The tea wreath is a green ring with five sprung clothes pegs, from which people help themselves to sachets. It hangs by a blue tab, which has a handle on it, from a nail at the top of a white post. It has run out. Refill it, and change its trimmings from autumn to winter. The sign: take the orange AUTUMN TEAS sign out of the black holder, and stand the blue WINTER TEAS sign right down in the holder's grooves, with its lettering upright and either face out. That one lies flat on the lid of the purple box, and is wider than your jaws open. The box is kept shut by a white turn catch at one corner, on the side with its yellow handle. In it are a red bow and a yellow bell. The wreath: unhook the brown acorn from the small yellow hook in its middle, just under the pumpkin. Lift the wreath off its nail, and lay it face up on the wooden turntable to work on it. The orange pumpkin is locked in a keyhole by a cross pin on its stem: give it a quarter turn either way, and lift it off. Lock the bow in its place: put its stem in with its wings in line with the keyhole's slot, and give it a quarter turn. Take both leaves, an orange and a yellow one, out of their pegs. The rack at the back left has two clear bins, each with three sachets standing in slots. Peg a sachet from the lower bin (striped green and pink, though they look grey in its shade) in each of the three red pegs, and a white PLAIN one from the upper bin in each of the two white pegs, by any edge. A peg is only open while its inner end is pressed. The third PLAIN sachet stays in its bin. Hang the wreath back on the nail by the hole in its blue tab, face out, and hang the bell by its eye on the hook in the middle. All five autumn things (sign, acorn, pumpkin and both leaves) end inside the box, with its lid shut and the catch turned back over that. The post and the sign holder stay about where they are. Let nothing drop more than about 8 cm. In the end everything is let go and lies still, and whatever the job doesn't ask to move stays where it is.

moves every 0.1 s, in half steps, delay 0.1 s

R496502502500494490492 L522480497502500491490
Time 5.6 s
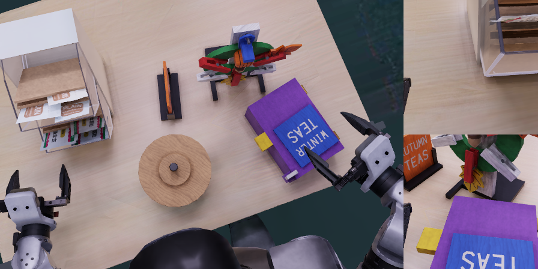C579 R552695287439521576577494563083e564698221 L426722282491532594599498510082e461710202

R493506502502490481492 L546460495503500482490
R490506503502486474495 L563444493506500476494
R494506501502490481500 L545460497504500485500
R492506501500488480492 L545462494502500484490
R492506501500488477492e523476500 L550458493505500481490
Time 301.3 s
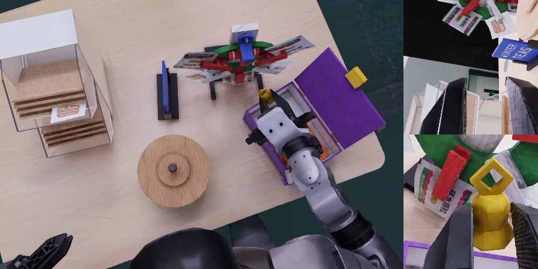C579 R529710307469525592580454540018e569695233 L448701250571502570511598486019e429670191

R472488491502530530490
R469488491502530530490
R469486491502530530490
R470486492504530528490
R470484492504530528490
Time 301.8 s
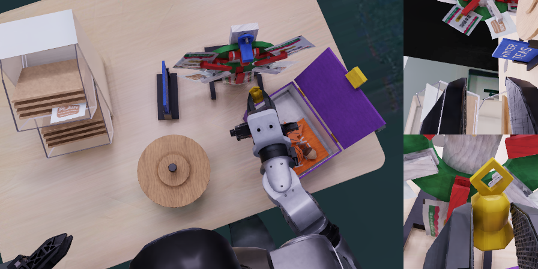C579 R523707307489518598595474516018e557704232 L448701250571502570511598486019e429670191

R469486494502528527490
R471488498503528525490
R477496507501516516490
R483500515501506508490e485504519
R488500516e500500520
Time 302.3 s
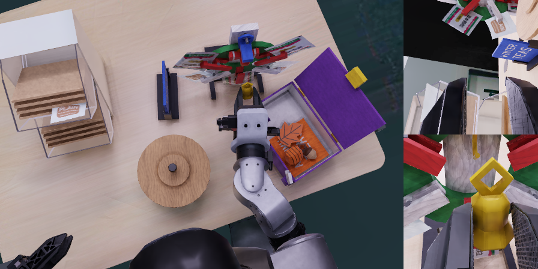C579 R518705309507515599599489495018e544709233 L448701250571502570511598486019e429670191

R489502511
R488500509
R487498507
R487498507
R485498506
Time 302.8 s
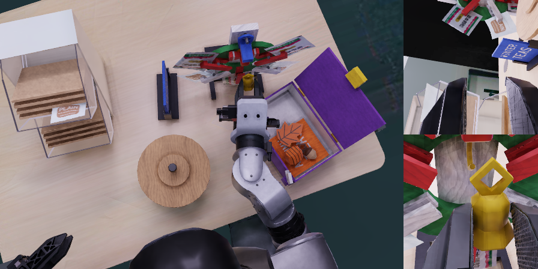C579 R519706313509515598599489493018e544709237 L448701250571502570511598486019e429670191

R486498505502496504490
R486498502
R487496497
R485494496502496504490
R485492493502496504490
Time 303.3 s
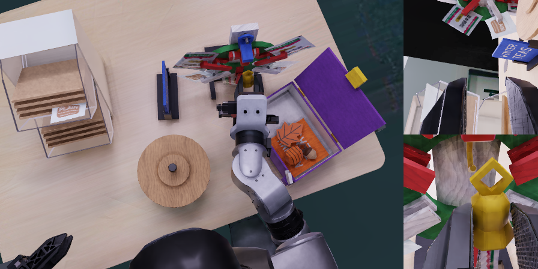C579 R519707315509516598599489493018e544709238 L448701250571502570511598486019e429670191

R485494493502496504490
R485494493502496504490
R484494495501494506490
R483496492499494504490
R485494493502496504490
R485494493
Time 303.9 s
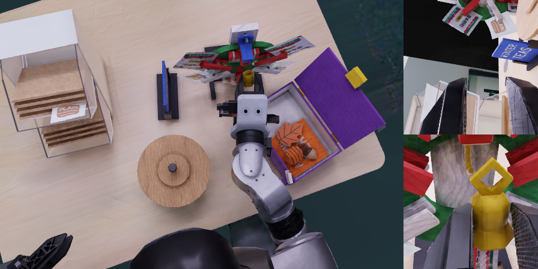C579 R519707315509516598599490492018e544709238 L448701250571502570511598486019e429670191

R483492492502494504490
R483496492500494503490
R483496492500494503490
R485494493
R485494493502496504490
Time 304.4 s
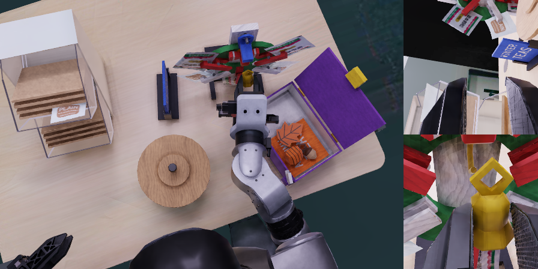C579 R519707315509515598599490493018e544709238 L448701250571502570511598486019e429670191

R485494493502496504490
R485494493502496504490
R485494493500494503490
R485494493500494503490
R486494495
R489496494
R489496494
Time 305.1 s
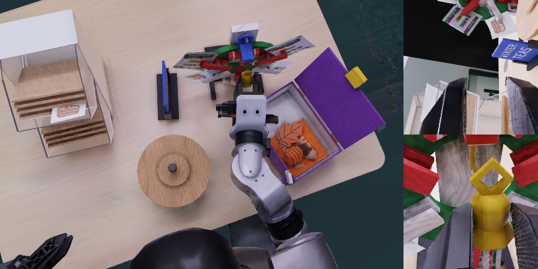C579 R518706315508515598599490493018e544709238 L448701250571502570511598486019e429670191

R489496494
R489496494
R489496494
R492496497
R494498498
R497498498502500501490
R498500499
R498502499
hold
R497500498500498500490
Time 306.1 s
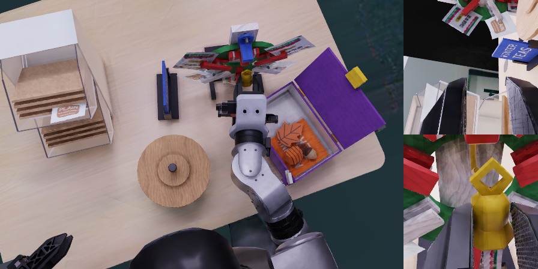C579 R519707315508515599599490493018e544709238 L448701250571502570511598486019e429670191

hold
R497500498
R495500496
R495500496
R494500495
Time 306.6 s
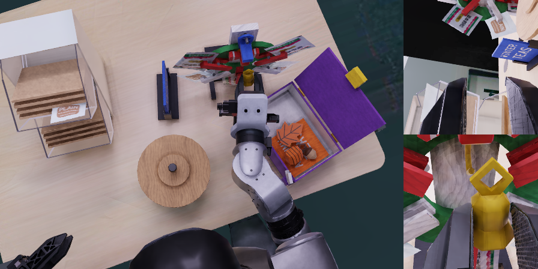C579 R519707315509515598599490493018e544709238 L448701250571502570511598486019e429670191

R494498495
R494498495
R494498495
R494498495
R494498495
R494500495
R495500496
R497500498
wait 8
R498502506497500500490
R495502509496498502490
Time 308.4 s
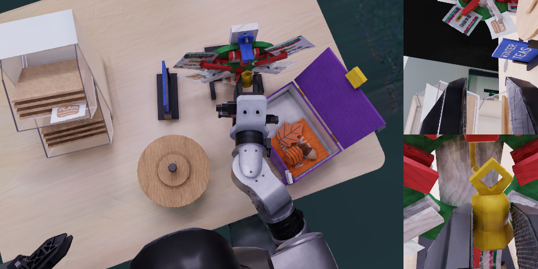C579 R518707315508515599599490494018e544709238 L448701250571502570511598486019e429670191

R496504512
R496510512496498502490
R496510515496498502490
R496506515495498504490
R497502510
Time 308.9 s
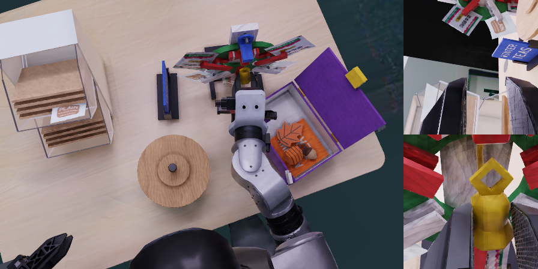C579 R518707317506517598600491496018e543709240 L448701250571502570511598486019e429670191

R498504506
R498504503
R500502503
R500502503
hold
R499504504
R497506508
R497506510502502501490
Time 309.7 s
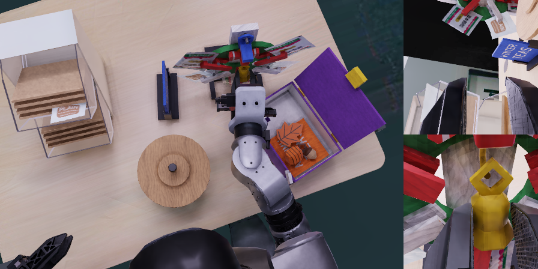C579 R517708318505519598600492496018e543709241 L448701250571502570511598486019e429670191

R497504510
R497506510
R497504510
R497504510
R497506510
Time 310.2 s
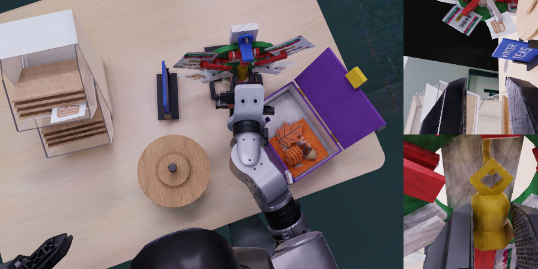C579 R517709319506518598600493496018e543709242 L448701250571502570511598486019e429670191

R498504506
R499504504
hold
hold
hold
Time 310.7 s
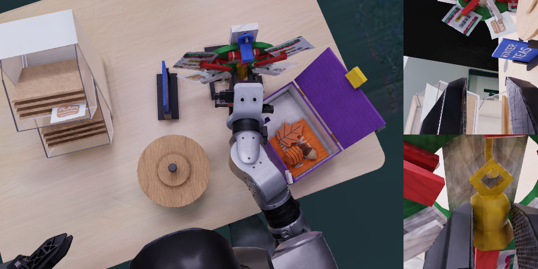C579 R516710320505518598600493496018e542709242 L448701250571502570511598486019e429670191

R500500503498500499514
R499500502500500500512
R499500502500500500508
hold
hold
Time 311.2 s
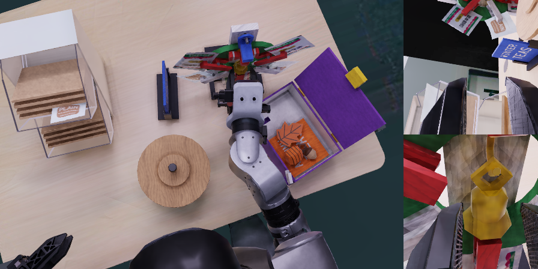C579 R516710320505518598600493496028e542709242 L448701250571502570511598486019e429670191

hold
R500496487
R501492473
R502488461
R501488460
R503488450498498499500
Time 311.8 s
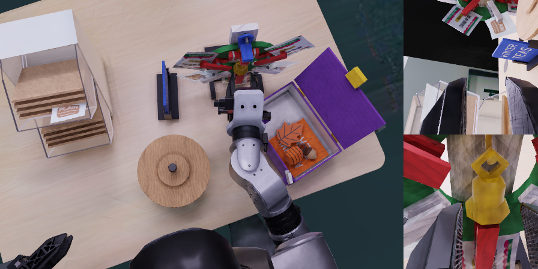C579 R516709316505518598600493496028e544709238 L448701250571502570511598486019e429670191

R508486438498496499500
R529492436494482498500
R547498443492468497500
R541498461493472500500
R541496461493472502500
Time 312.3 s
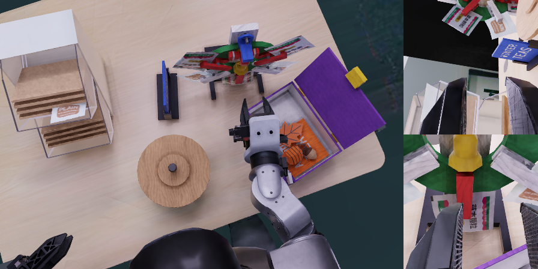C579 R523709304495523597599489507028e553705227 L448701250571502570511598486019e429670191

R546496457493470502500
R545500461494474498500
R539494457494478501500e550430448
R539498447493480500500e541420443
R540506445488482499500
